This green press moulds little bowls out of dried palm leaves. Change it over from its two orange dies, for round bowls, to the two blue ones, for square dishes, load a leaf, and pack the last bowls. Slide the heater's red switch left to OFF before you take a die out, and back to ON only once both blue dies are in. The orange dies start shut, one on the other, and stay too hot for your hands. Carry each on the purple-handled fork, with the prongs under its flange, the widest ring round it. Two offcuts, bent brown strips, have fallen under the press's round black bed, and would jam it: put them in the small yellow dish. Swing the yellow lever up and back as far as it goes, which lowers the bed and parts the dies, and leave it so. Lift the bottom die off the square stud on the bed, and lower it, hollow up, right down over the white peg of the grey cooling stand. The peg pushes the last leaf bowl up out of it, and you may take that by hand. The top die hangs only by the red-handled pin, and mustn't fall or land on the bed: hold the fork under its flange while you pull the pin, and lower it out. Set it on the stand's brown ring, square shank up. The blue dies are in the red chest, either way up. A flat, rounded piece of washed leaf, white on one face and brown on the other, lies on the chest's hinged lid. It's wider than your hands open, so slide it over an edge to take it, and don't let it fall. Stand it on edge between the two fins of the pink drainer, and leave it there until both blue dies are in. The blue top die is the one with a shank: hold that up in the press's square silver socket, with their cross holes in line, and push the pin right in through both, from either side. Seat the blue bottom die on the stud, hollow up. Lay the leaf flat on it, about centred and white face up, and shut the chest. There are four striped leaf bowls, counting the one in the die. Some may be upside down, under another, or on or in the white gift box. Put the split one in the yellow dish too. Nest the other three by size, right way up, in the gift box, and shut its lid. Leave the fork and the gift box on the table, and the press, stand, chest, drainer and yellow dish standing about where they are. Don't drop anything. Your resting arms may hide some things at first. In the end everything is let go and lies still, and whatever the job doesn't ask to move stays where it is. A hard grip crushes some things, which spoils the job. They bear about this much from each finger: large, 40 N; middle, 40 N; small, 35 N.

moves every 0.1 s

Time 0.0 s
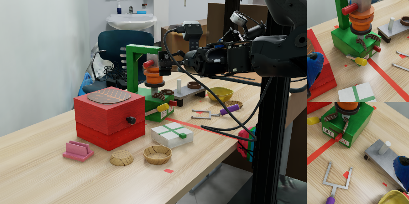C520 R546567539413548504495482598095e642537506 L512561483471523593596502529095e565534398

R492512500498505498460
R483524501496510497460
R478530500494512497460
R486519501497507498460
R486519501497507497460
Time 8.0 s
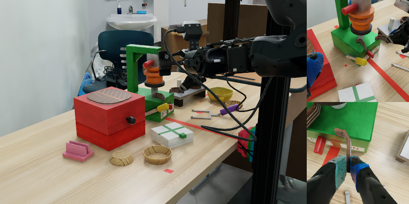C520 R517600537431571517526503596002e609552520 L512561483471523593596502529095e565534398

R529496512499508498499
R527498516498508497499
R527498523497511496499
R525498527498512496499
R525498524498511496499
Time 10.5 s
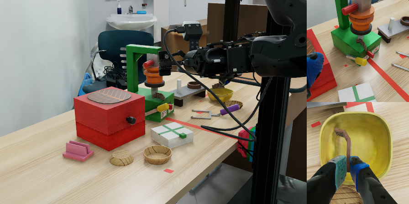C520 R562608574468587538579502561002e623547522 L512561483471523593596502529095e565534398

hold
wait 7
R500508500 L502510489496499498500
R500516499 L504520477492497497500
R502518497 L504523475491496497500
R502516497 L504524474490497497500e500482488
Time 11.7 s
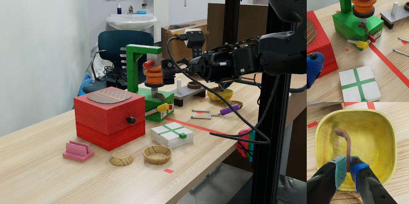C520 R561611574468586539580503560002e621548521 L513567477470531590595502531095e567531396

R501514499 L504524473490496496500e498481488
R501511499 L505522475491497496500
R501509499 L505522475492497496500
R500507499 L505524473491497496500
R501506499 L505522475491497496500
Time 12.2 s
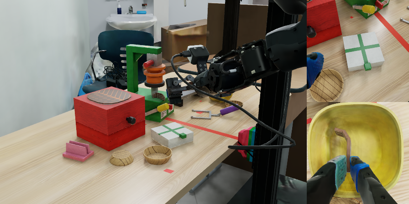C520 R561616574468586538580503560002e619549520 L516579464467547582593500537095e568524393

R501504499 L502511486495498498500
R501503499 L500504495
R500502499500499499517 L499501498
R500502498500498499517 L499501499
R500501498500499499512
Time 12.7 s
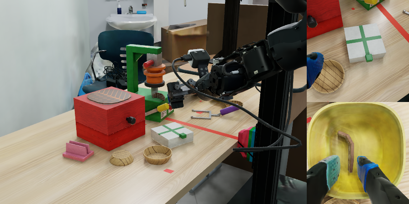C520 R561617574467586538579503561017e619549520 L516580462467550580593500538095e569523392

R502502499
hold
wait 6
R503485498
R506470496499501500500
R504472500
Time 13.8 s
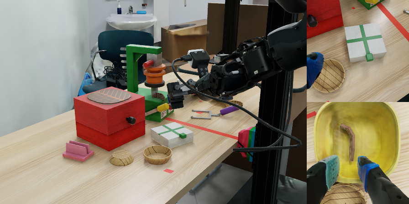C520 R562611572469587537579503561018e622548520 L516581462467550580593500538095e569523392

R495475495502498501510
R489475483502497501510
R487477485502496502506
R482486483502496503500
R477492481503496503500
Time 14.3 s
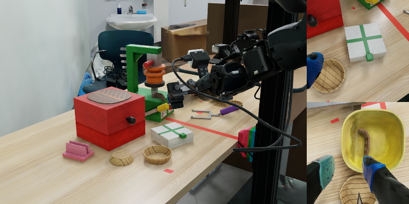C520 R557603566466585539577502564028e624547519 L516581462467550580593500538095e569523392

R470493475503495504500e486511484
R478494483502497503500e488510485
R479495483501497503500
R476494481502496503500
R469493474502495505500
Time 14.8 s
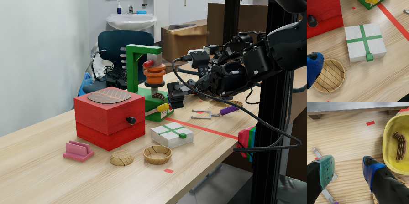C520 R545601556459582540572502569028e619551514 L516581462467550580593500538095e569523392

R470494474503495504500e483508481
R470494474503495504500e482508479
R471496473501496504500
R473496476502496503500
R472495476502495503500
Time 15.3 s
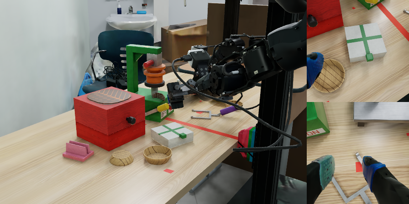C520 R531598543451578540566503575028e610554506 L516581462467550580593500538095e569523392

R471495476503495503500
R472495476503495504500e482502486
R472495475502495504500e482502486
R475496476502496503500
R483497485502497502500
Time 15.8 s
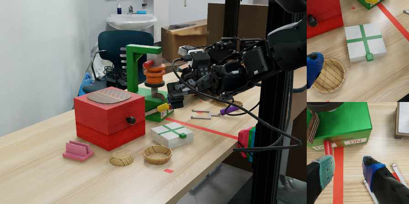C520 R517596531444573539559503580028e602555501 L516581462467550580593500538095e569523392

R486498488
R487498490502498501500
R485496488501497502500
R489497492
R491497493501499502500
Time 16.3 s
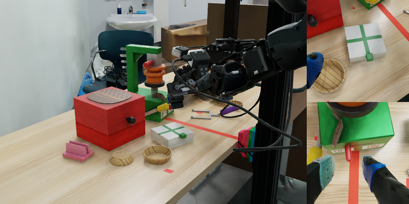C520 R512595526441571538557503582028e598555499 L516581462467550580593500538095e569523392

R492498495
R494499495
R494498496501499501500
R493498495e496500504
R494499496e496500505
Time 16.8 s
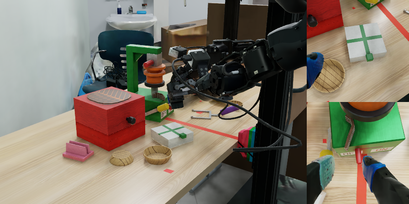C520 R509594523440570538556502583028e596554499 L516581462467550580593500538095e569523392

R496498498
hold
hold
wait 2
R495505505
R491511508
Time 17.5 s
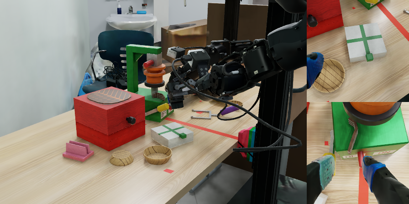C520 R507595523439570539555502583028e594554500 L516581462467550580593500538095e569523392

R489514509
R489513508
R491511507
R492509507
R494507504
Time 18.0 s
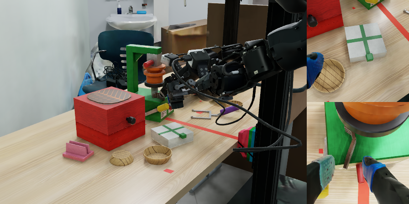C520 R503601527440570539556502583028e589553501 L516581462467550580593500538095e569523392

R495504503
R497502501
R498501499
R498500498499500501472
R499500498499500501472e499500505
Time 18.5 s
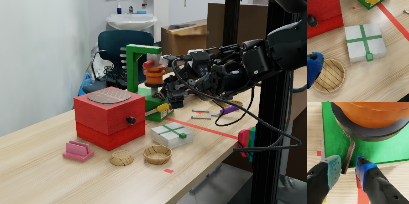C520 R501602527440570538556503583008e588553502 L516581462467550580593500538095e569523392

R499499499500500500486e500500505
R500499502
R501500503
hold
R501498501
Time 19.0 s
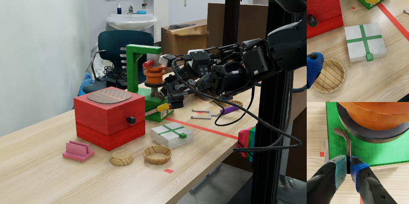C520 R501602527440570538556502583002e588553503 L516581462467550580593500538095e569523392

R500495500
R513494492
R525494485
R527500483
R528498494498500498499
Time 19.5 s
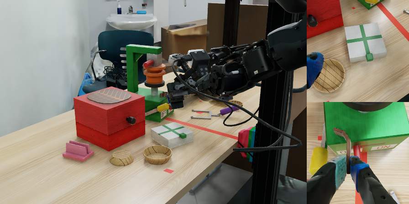C520 R510600524441571538556502583002e596554502 L516581462467550580593500538095e569523392

R532494504498500497499
R533493509498501497499
R532496511497501497499e528499498
R530495516496501497499e526498497
R532496520496501496499
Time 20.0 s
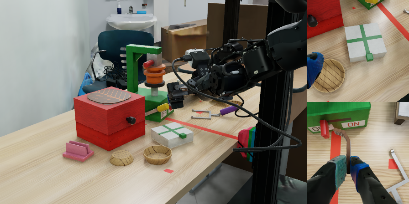C520 R526598530446576535557502582002e610554504 L516581462467550580593500538095e569523392

R520496514498501498499
R519497513498501498499
R524498515496500496499e517496500
R531498523497501495499e520494501
R520498515498501498499
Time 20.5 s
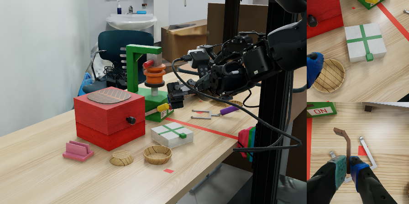C520 R538597539451581533558502581002e618552507 L516581462467550580593500538095e569523392

R519500516498501498499
R521502520496500497499
R527502529497501495499
R517501518498501497499
R514503518498501497499
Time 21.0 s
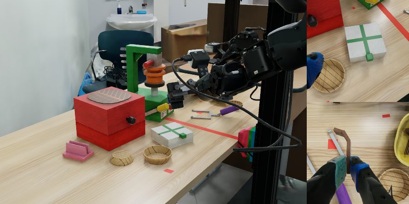C520 R547598549456585529559503581002e623549512 L516581462467550580593500538095e569523392

R515507522497500496499
R521508533498501495499
R513505523498501497499
R512506523498501497499
R513509526496500497499
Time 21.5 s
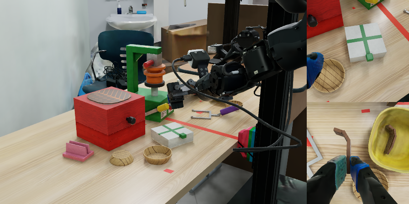C520 R554601558460588525559504581002e625548517 L516581462467550580593500538095e569523392

R518510532497502495499
R512506523498502496499
R508505517498501498499
R508505516498500498499
R509505517
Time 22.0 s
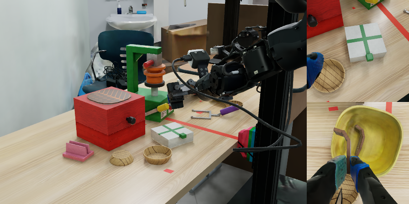C520 R561605571466592522560503580002e623546523 L516581462467550580593500538095e569523392

R506504513499501499499
R505504510
R504502509499500499499
R503501508
R502501508
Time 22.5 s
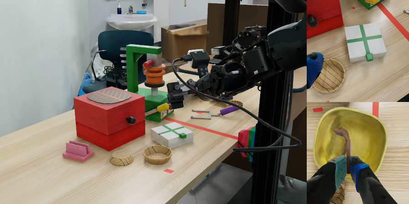C520 R563607575468592521560503580002e622545526 L516581462467550580593500538095e569523392

R503503506499501499499
R503502507
R501500505
R501500502
hold
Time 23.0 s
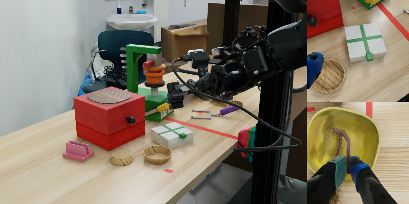C520 R564608577469593521561502579002e621545527 L516581462467550580593500538095e569524393

hold
hold
R499507500 L499509512499499500460
R498515500 L497517524499497500460
R498519499 L496518531500497499460
R497516496 L496518531500497499460
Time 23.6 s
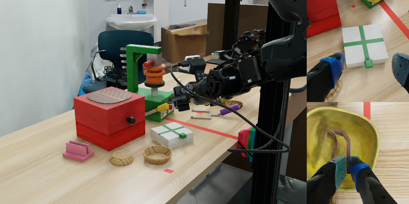C520 R565612579469593521562502579002e619546527 L515587470464552577591501541044e568532397

R498513497 L495519531500497500460
R497510497 L496518530500497499464
R497508496 L496518530500496499480
R497506497 L496519531499496499500
R497505498 L497519530499497499500
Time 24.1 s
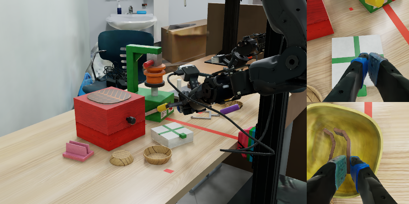C520 R564616579469593521562502579002e618546527 L513597484460554574588501547000e566544409

R498505497 L496518530500497499500
R498503497 L496520530499497499500
R497503497 L496519529499497499500
R497502497499498500517 L496519530499497499500
R497502497499498500517 L496520531499497499500
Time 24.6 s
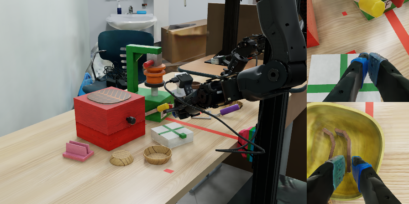C520 R564616579469593521561503579011e617547527 L510607498456556570585501553000e564552423

R498501497500499500512 L497518531500497499500
R499501497 L498510518
R498501498 L500503506e494501503
R499501498 Le496500498
hold
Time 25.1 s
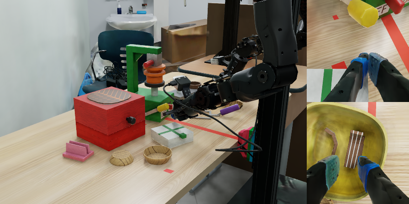C520 R564617578469593520561503580018e617547527 L510610504455557569584500555000e561554430

R502488499
R504479499500501500500
R505476502
R504484503
R503488501 Le492500496
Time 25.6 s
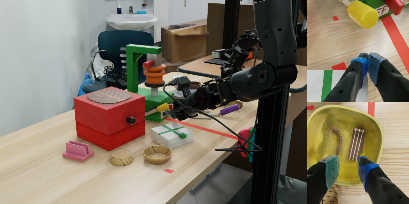C520 R564610577469593520561503580018e621545527 L510610504455556569584500555000e561554429

R504488500 Le491500495
R504487502
R503489502
R503491501
R503492501
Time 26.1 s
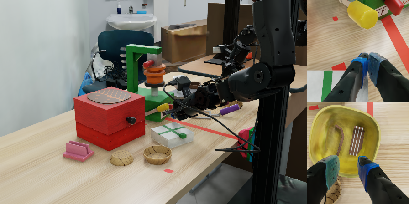C520 R565605576469593520561503579018e623544527 L510610504455556569584500554000e559554428

R503491501
R503491502
R502494502 Le493499497
R502497502 Le493500497
R503499501
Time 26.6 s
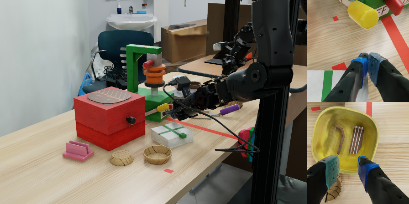C520 R565603576469593520561503579018e624544527 L510610504455556569584500554000e558554428

R503499501
R502499502
R502498502
R502499502
hold
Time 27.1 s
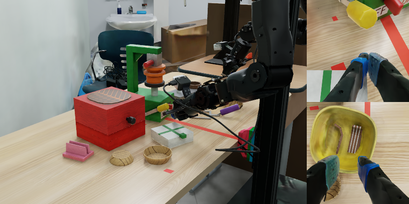C520 R566602577469593521561503579018e624544527 L510610504455556569584500554000e557554428

hold
hold
L496505507
L492510514500501501500
L490512519
L491513519
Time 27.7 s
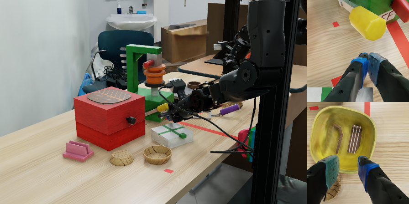C520 R566602577469593521561503579018e624544527 L506614509454556569584501555000e554555433

L492496511499500499500
L494479504498499498500
L489466508500500499500
L484466509e486498495
L477465514500500501500e480498502
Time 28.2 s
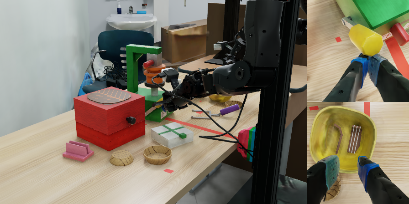C520 R566602577469593521561503579018e624544527 L502606512457561566584500554000e550555434

L474468516
L473474518500500500500
L473480518
L481486512501500500500
L485493510500500499500
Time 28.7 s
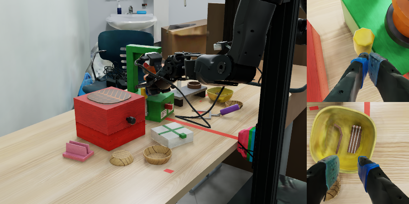C520 R566602577469593521561503579018e624544527 L490596518457562566584501554000e541554440

L486499510
L484498510499500499500
L487498508
L490498507
L493500506
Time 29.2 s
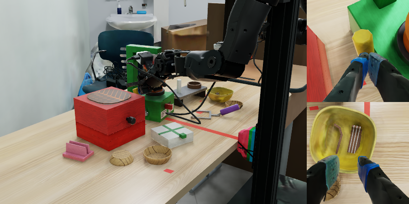C520 R566602577469593521561503579018e624544527 L483596521457564564584501554000e536552445

L494500505500500499500e490496505
L495500505e490495504
L494500506
L493502504
L495501502
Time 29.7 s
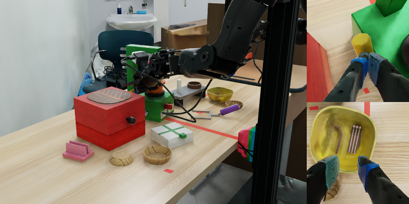C520 R566602577469593521561503579018e624544527 L480597523458564564584500554000e533551446

hold
hold
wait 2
L509486489499500499500
L518472477498499499500
L511461472497497498520
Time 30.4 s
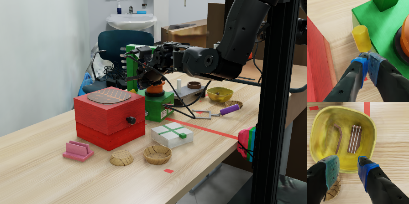C520 R566602577469593521561503579018e624544527 L484591517459567562583500555003e534551441

L500459472496496496520
L481456476496493497514
L471459478495492496500
L464474486495492496500
L461489491495493497500
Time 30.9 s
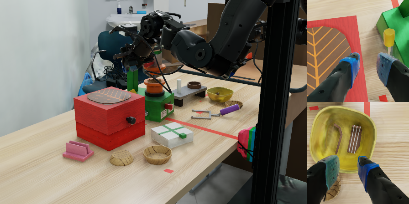C520 R566602577469593521561503579018e624544527 L473574507458575550576500565019e527548439

L469502492495494495500
L471509495495495495500
L469513499495495496500
L471513501496496497500
L484509502497498498500
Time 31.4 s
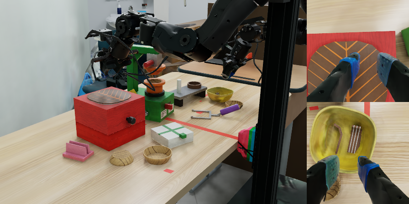C520 R566602577469593521561503579018e624544527 L459578505459582541570500571019e519541447

L487509500497498498500
L487509502
L487507501498498499500
L490507500498498499500
L492505502
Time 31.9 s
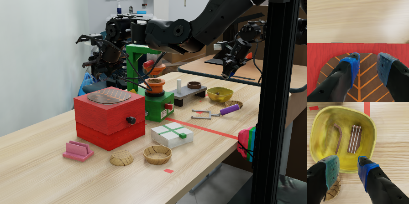C520 R566602577469593521561503579018e624544527 L452582504459583537568500574019e516537452

L494505501498500499500
L495504501
L495503502499500499500
L495504502
L496503502499500499500
